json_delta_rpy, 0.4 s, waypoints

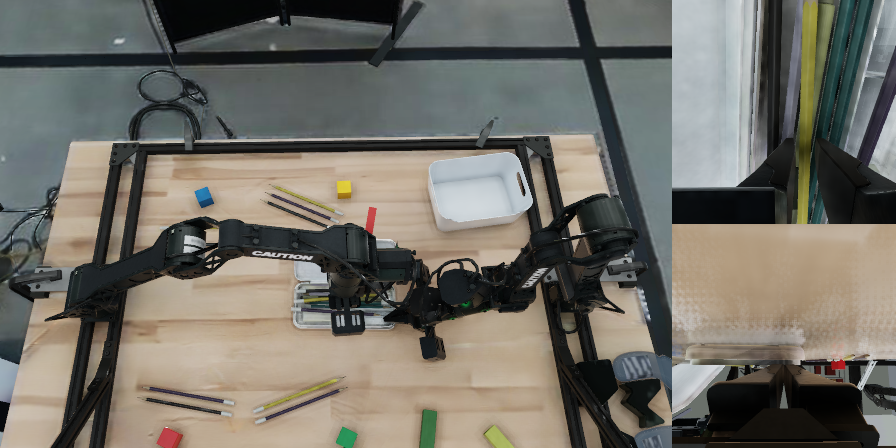R -35 -108 21, -8 87 -49, -100 -9 0, 0. L 12 -13 24, 1 5 -100, -100 -7 -1, 11. Camera -302 -3 1035, 42 0 -91, -2 -100 -1

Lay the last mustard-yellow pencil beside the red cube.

{"right": {"position": {"x": 0.0, "y": -2.8, "z": -3.9}, "rotation": {"roll": -1.7, "pitch": -0.1, "yaw": -0.1}}, "left": {"position": {"x": 0.0, "y": 2.0, "z": -2.1}, "rotation": {"roll": 0.4, "pitch": 0.0, "yaw": 0.0}, "grip": 0.00}}
